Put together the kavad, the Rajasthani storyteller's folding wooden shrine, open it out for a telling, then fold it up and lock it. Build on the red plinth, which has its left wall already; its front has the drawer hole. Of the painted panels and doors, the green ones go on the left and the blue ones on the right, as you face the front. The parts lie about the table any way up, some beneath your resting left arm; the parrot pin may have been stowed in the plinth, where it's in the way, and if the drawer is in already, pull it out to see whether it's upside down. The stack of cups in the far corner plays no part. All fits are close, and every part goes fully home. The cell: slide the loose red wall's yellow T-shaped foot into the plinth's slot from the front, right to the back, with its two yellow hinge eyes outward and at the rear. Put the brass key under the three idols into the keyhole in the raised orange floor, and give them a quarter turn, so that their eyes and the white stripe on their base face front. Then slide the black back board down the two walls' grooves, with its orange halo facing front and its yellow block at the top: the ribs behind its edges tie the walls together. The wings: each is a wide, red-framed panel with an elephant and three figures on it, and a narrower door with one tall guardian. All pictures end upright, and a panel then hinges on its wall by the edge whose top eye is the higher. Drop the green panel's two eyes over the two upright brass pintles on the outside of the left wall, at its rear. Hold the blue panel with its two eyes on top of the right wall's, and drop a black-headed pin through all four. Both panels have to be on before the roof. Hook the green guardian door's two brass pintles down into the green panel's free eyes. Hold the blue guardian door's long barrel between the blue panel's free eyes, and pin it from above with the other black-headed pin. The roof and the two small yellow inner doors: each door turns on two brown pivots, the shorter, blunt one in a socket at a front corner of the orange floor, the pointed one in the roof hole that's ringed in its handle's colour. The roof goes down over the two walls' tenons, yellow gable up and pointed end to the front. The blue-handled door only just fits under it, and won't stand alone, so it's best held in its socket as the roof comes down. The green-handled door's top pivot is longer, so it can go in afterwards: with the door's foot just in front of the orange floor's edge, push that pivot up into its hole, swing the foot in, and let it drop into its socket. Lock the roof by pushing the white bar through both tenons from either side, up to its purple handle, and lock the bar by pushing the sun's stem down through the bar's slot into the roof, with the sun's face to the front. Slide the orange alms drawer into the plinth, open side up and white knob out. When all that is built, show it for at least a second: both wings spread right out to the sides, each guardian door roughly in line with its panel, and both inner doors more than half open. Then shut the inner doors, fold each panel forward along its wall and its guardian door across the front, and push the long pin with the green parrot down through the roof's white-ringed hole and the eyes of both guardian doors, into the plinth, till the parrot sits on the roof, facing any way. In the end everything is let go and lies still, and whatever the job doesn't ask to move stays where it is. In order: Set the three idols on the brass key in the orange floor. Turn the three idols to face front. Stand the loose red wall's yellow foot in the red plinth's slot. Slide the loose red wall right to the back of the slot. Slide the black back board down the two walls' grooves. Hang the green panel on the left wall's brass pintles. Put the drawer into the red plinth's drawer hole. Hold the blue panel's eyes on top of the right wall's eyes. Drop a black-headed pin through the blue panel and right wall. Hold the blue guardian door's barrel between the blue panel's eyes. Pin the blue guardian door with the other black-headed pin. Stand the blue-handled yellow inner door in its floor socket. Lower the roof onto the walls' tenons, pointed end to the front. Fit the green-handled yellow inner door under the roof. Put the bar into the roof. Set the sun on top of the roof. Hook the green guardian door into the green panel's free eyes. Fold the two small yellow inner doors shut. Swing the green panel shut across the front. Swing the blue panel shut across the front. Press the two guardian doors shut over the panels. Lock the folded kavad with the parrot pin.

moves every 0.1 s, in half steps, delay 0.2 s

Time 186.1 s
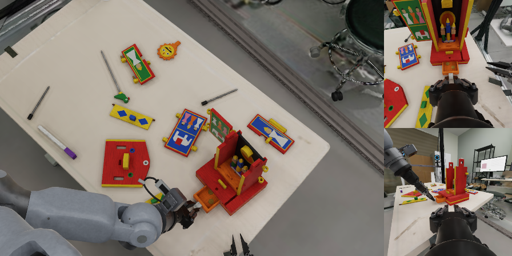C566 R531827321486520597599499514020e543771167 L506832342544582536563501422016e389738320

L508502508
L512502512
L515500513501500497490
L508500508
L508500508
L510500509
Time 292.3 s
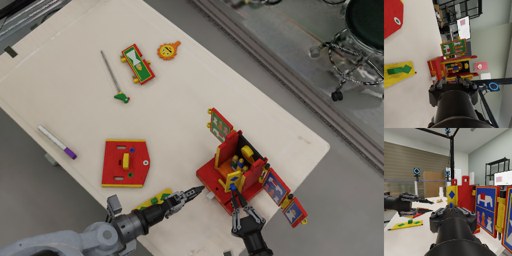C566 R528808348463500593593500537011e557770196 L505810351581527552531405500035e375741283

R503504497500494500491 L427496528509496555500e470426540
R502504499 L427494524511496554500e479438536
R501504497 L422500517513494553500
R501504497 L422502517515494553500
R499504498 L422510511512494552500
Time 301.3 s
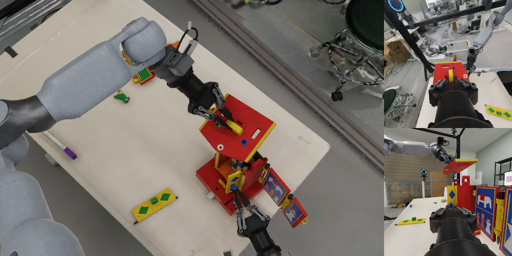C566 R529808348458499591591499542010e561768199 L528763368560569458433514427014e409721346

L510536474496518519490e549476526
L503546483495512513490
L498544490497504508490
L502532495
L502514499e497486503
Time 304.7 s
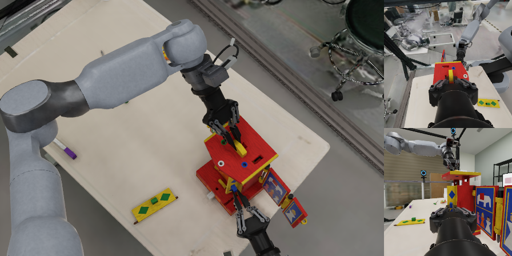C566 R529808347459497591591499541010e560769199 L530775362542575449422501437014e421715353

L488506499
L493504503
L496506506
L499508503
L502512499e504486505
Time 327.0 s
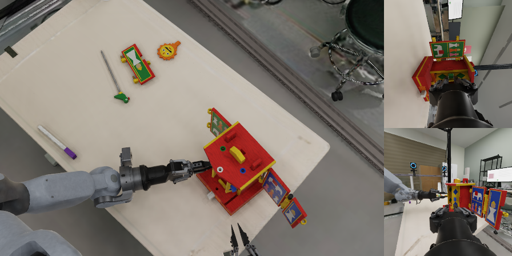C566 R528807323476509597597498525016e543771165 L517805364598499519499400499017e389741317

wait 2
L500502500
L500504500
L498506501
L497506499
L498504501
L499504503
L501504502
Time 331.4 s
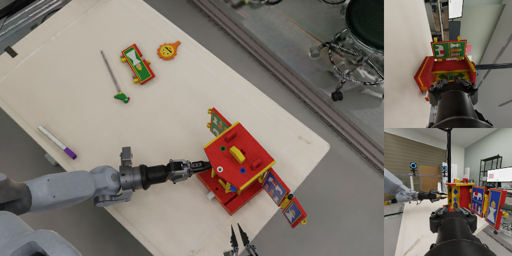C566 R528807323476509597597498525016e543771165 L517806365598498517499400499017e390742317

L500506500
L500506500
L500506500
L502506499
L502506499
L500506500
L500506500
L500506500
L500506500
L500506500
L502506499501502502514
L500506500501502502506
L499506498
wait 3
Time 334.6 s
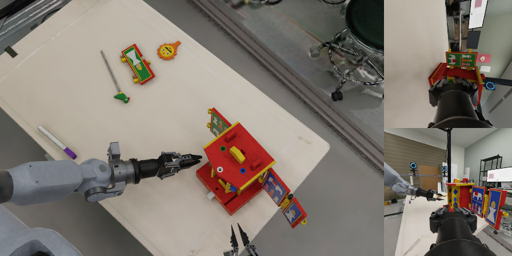C566 R528807323476509597597498525016e543771165 L507814375589532531526406523023e383727322

L479504531475462528500e489488494
L465508524477460528500e487506480
L453504527479456527500
L438502519484456527500
L427500513487456525500e491532465
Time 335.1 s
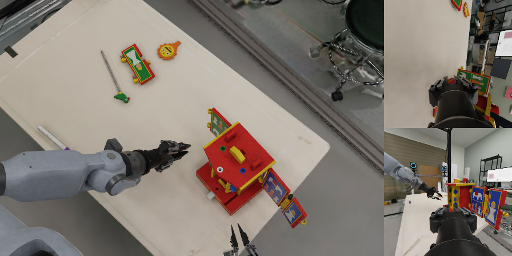C566 R528807323476509597597498525016e543771165 L496820384559565548538426555023e380722322

L412502500490460526500e488522468
L403496499492464526500
L396494492492472527500
L390494490493478529500e482538434
L389492486492484532500e480562406
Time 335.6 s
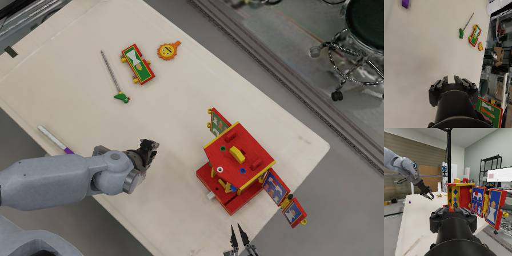C566 R528807323476509597597498525016e543771165 L471822384520581555532441574023e377726314

L378494482490484533500e482540425
L384484490489494534500
L387486487486502537500
L389484497481510541500e488442532
L393488495476514544500e497454532
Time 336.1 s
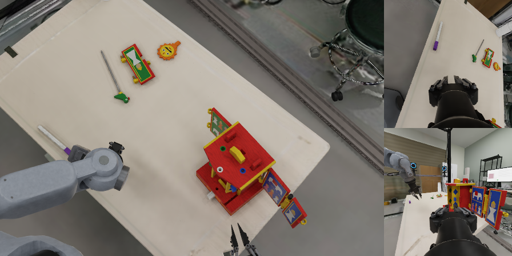C566 R528807323476509597597498525016e543771165 L441821379489588547543462582023e374726307

L408490506476514539506
L424494512476518535506
L446506515481514526505
L458518514487508519500
L475522513493504510500
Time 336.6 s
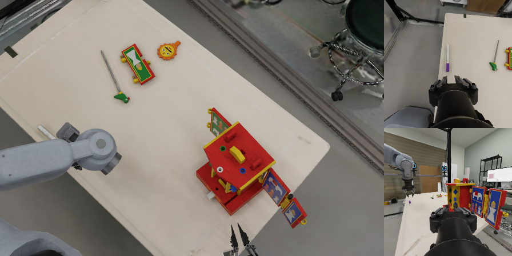C566 R528807323476509597597498525016e543771165 L421820378467589532561495579028e374714317

L486522513
L495512509
L500504504
L503500503
L503500503
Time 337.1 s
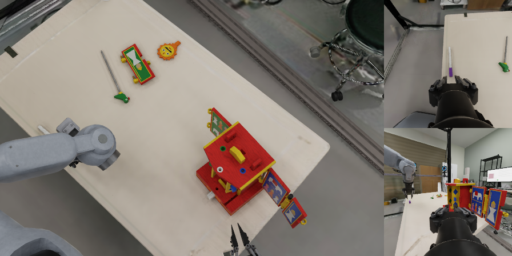C566 R528807323476509597597498525016e543771165 L416825380462588529563502577029e377713321

L503498503
L503498503
L503498503
L503498503
L503498503
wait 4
L495512504
L491522509
L485530505498502501500
L484530507
L485526506
L486524508
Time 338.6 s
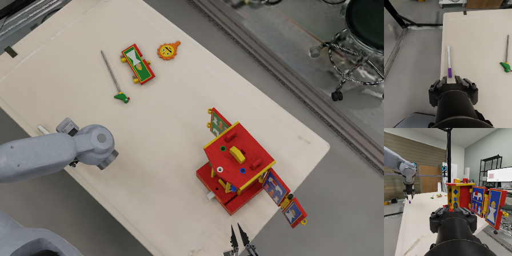C566 R528807323476509597597498525016e543771165 L415829382463588529564502577029e377715321

L491518504
L492512501
L496506502
L496504502
L498502501502500499470
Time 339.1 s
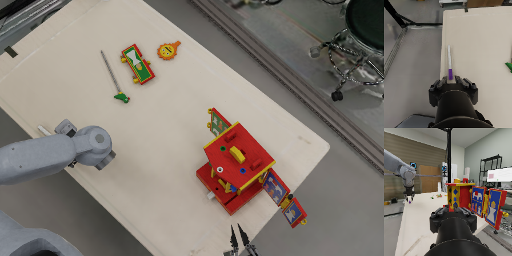C566 R528807323476509597597498525016e543771165 L413833383463588529564502577029e378717321

L498502501500500500470
L499500498500500500481
L499500498500500500487
L499500498500500500487
L500500500500500500487
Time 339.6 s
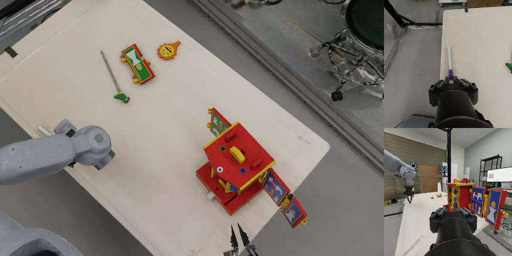C566 R528807323476509597597498525016e543771165 L412833383463588529564502577013e377717320

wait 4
L502486499
L502474499
L504466505503504501490
L507468506504508500490
L518478512510518498490
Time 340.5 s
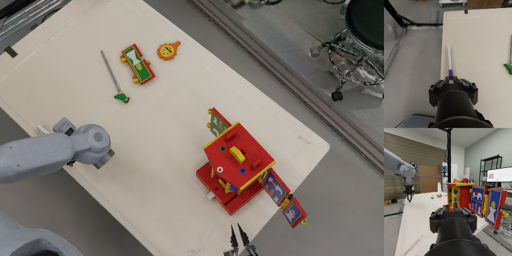C566 R528807323476509597597498525016e543771165 L413830383463588529564502577013e377715320

L530488519514526496490
L540494522518536496490
L548494529523546498490
L552498527525552502490
L554498528526554504490e495496493
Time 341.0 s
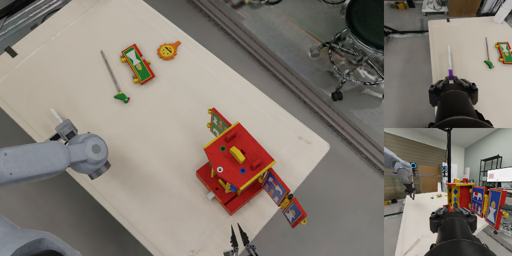C566 R528807323476509597597498525016e543771165 L422825391476582552583489555013e374711319

L552496527527554508490e498500496
L549498526528554509490
L548496529530554513490
L547492532531552517490
L547488532532552518490e503522497
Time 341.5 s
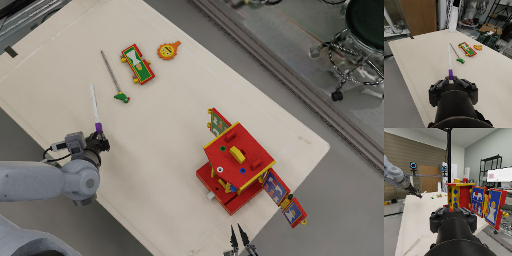C566 R528807323476509597597498525016e543771165 L437822399505564577599487504013e374710319

L545486533535552520490e500528489
L541484532537548523490
L542482531537546525490
L547476532540546526490
L544476531543544527490e508534492
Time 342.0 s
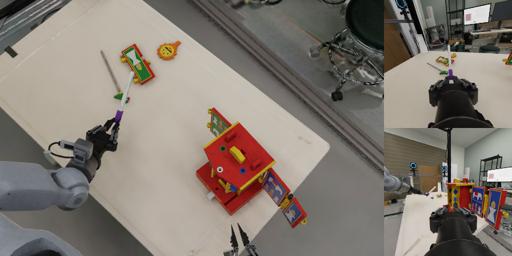C566 R528807323476509597597498525016e543771165 L451817407535540585589512457013e376714320

L544470531543542529490e508534492
L543468529544540531490
L546460530549540531490
L544458526549538531490
L545456524549536531490
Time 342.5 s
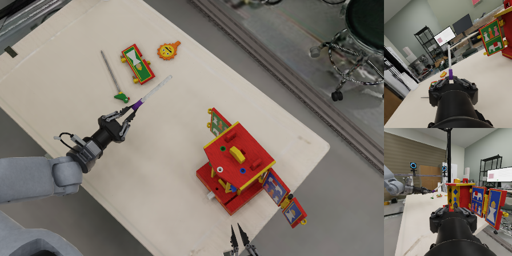C566 R528807323476509597597498525016e543771165 L465808413561519577558555440013e379720321

L548450520549538531490
L551446517550538528490
L552442514551538526490
L553442507549538522490
L554440504548538520490
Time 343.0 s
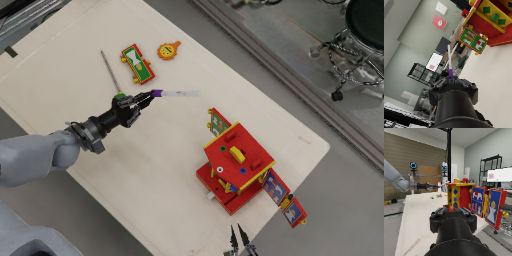C566 R528807323476509597597498525016e543771165 L479796415583508556519589459013e383721326

L557442496544538515490
L560442491542540510490
L555456486532534503490
L548470485523528498490
L540494476514518498490
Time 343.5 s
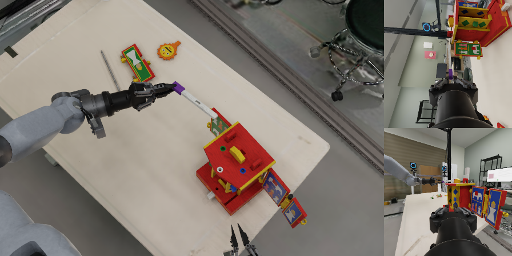C566 R528807323476509597597498525016e543771165 L494783412597502525499600494013e389723331

L532504479508510499490e519506513
L524516476e512498512
L517518479
L509510490
L504502494
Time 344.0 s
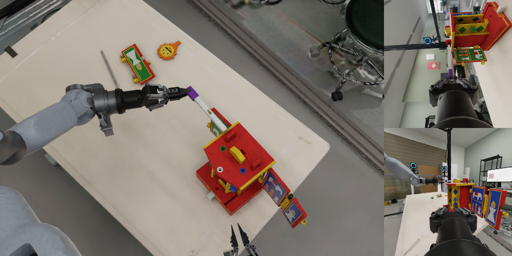C566 R528807323476509597597498525016e543771165 L501784407599500516499600501013e393727333

hold
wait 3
L504500494
L509500490502498499490
L508500488
L504500489
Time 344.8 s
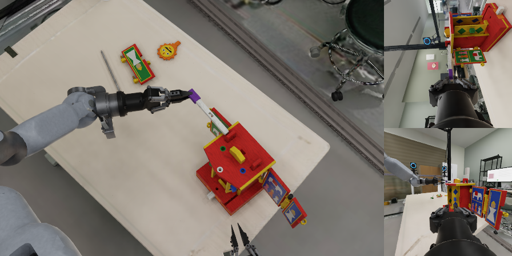C566 R528807323476509597597498525016e543771165 L502784405599500516500600502014e393726333

L502498495e499484507
L500498496e500482509
L502500495
L503502497
L505500498
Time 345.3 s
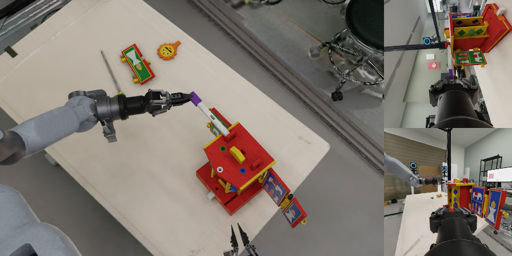C566 R528807323476509597597498525016e543771165 L503784404599500517500600502014e393725334

L505500498
L503498497
L500498496
L499500494
L499502494e501486506
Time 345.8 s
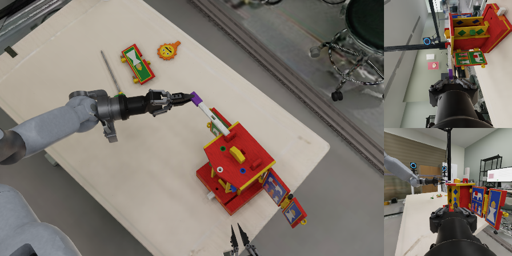C566 R528807323476509597597498525016e543771165 L503784404599500517500600502014e393724334

L504502494e501488508
L510502493
L510502493
L505500496
hold
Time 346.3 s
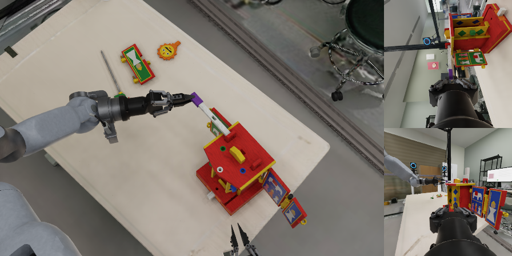C566 R528807323476509597597498525016e543771165 L504784403599500517500600502014e393723335

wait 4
L516502482
L528502465
L534502454
L533500455
L533500457
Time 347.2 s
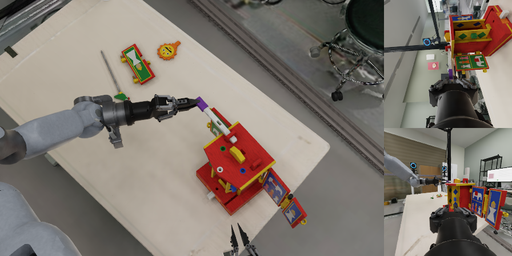C566 R528807323476509597597498525016e543771165 L509784398599500517500600502013e393722335

L533500457
L533500457
L530500460
L521500473
L511500486
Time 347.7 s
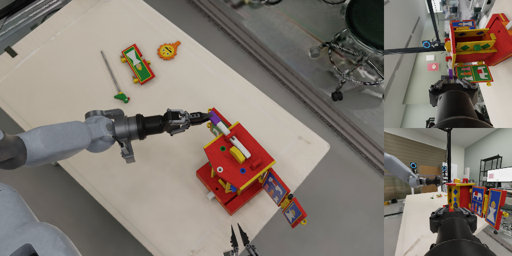C566 R528807323476509597597498525016e543771165 L517784388599500517500600502013e392722334

L507500490
L506500493
L506500493
L508500492
L507500490
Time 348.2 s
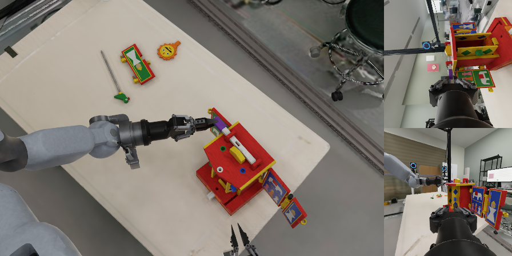C566 R528807323476509597597498525016e543771165 L519784385599500516500600502014e391722334

L505500491
L507500490
L509500490
L511500486
L510500487
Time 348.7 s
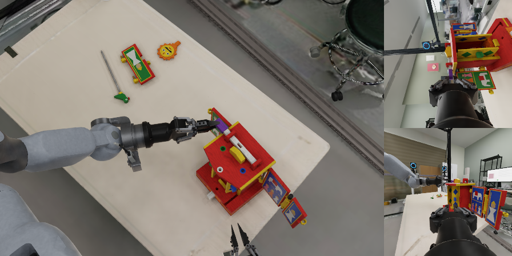C566 R528807323476509597597498525016e543771165 L520784384599500517500600502013e391722334

L509500490
L509500490
L510500487
L507500490
L503500497
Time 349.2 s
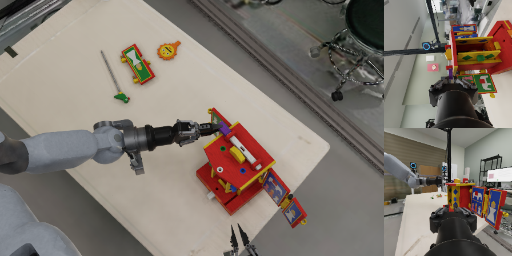C566 R528807323476509597597498525016e543771165 L522784381599500517500600502013e392723334

L503500497
L502500495
L503500497
L503500497
L503500497
L502500495
L502500495
L503500497
L503500497
L503500497
L503500497
L503500497498502501514
L503500497498502501509
L503500497500500500507
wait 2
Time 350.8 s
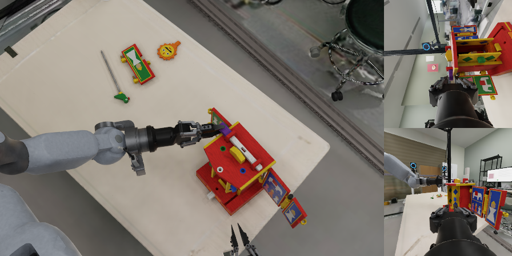C566 R528807323476509597597498525016e543771165 L523784381599500516500600501022e392723334

hold
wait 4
L486500498
L472500495
L464502498
L460504504496498502500
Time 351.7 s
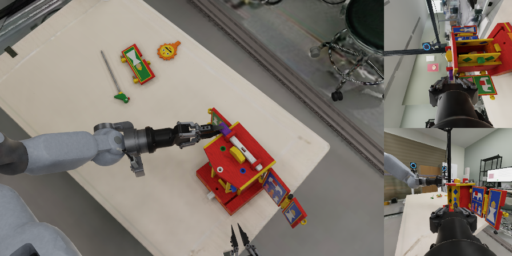C566 R528807323476509597597498525016e543771165 L520784379599500516500600501022e391722333

L465516520487490501500
L472526535480486500500
L474538549468478497500
L470548566461472496500
L470554575457468493500
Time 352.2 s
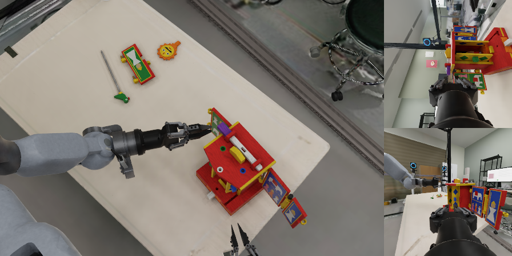C566 R528807323476509597597498525016e543771165 L513788385597502525502599485022e389721333

L468552586457464491500
L468550586456462489500
L469546588456462489500
L469542588457460486500
L468538591459458486500
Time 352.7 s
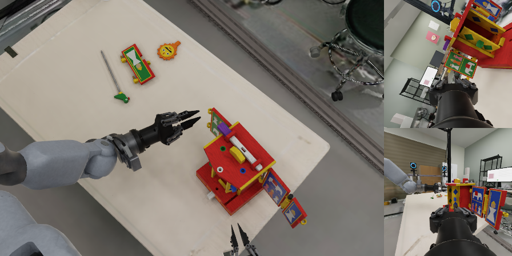C566 R528807323476509597597498525016e543771165 L506803403585511552521584449022e391729329

L466536587460458485500
L464528591460458483500
L464524591460456483500
L464518591460456485500
L466516585462454484540
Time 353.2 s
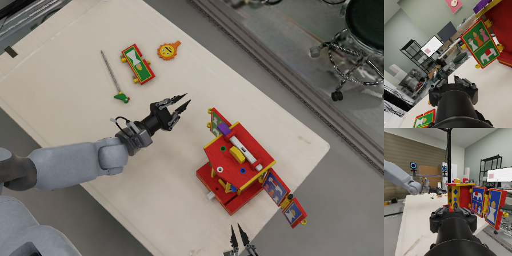C566 R528807323476509597597498525016e543771165 L497813424563525574554555435022e395736328

L462512587464452483540
L465512583464452483540
L462510587466450482523
L465512588470446481512
L464516586471446480500
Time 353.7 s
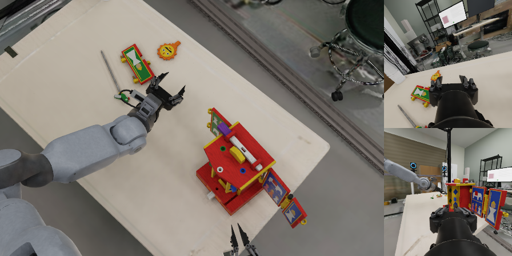C566 R528807323476509597597498525016e543771165 L489819443534547582584524451071e404744328

L468520580477448482500
L466520581482450484500
L476526565485462487500
L479526557491472491500
L481524541496484495500
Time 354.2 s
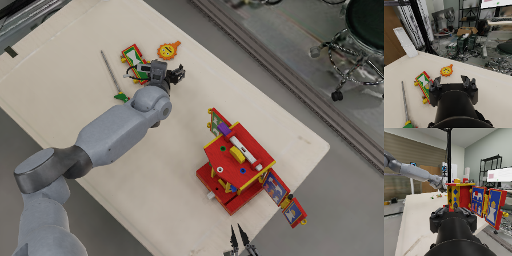C566 R528807323476509597597498525016e543771165 L484825461509559580599503487075e423752332

L489520529497494499500
L488512516
L492504508
L495500502
L495500502
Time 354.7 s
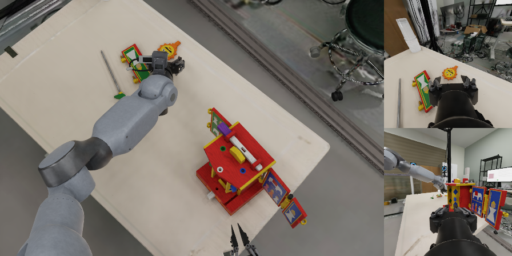C566 R528807323476509597597498525016e543771165 L482829467505561579600501493075e434752335

L495500502
L495500502
L495500502
L495498502
L496498502
L496498502
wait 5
L500508511
L501516522
L499522527
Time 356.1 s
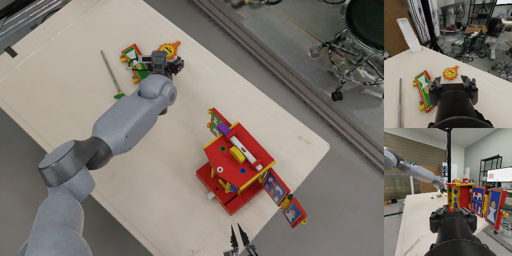C566 R528807323476509597597498525016e543771165 L482829468505561579600501494075e436751336

L496524526
L495522522
L497520519
L497514512
L497510508
